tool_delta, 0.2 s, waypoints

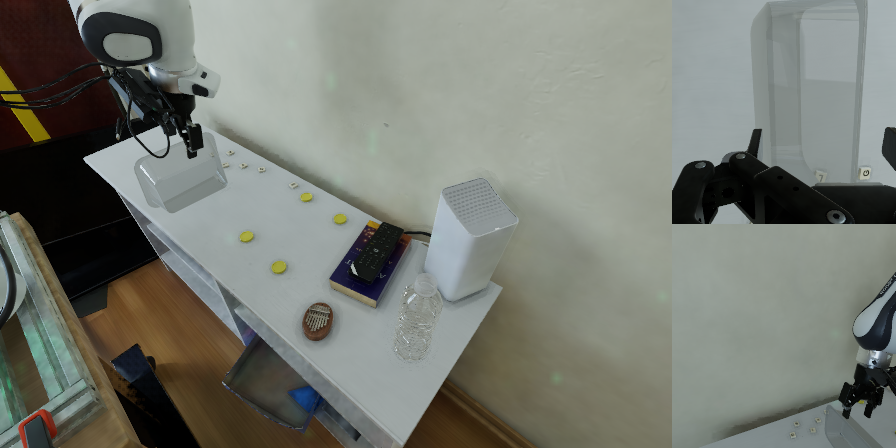R -387 423 712, -29 95 11, -67 -28 69, 88. Camera 577, -2 70 71, 100 3 0

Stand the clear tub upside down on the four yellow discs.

R508491503481491496501
